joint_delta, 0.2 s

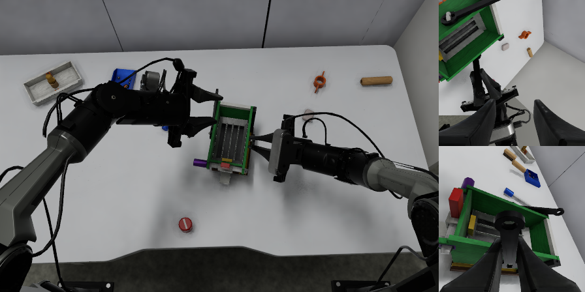R joints 12 101 -39 -68 -45 -6, 333 -76 126, 39 81 -43, 85 -14 50, 14. L joints -22 94 -73 -54 44 -43, 348 19 256, 33 -76 -56, 66 -24 71, 42. Camera 9 2 853, 40 0 -92, -1 -100 -1

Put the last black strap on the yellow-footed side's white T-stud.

R505501495503500498486 L500500500500500500499
